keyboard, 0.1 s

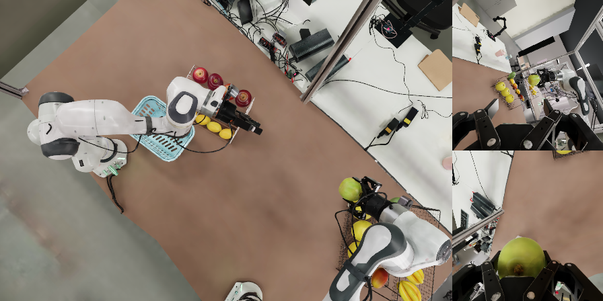R 458 1042 -31, -30 84 44, -30 36 -89, 79. L 124 999 184, 89 17 -42, -2 -91 -42, 89. Camera 1563, 0 99 11, 100 0 0

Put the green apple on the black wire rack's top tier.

R> d11 f1 s7 k1 l2 x40 L> a2 w1
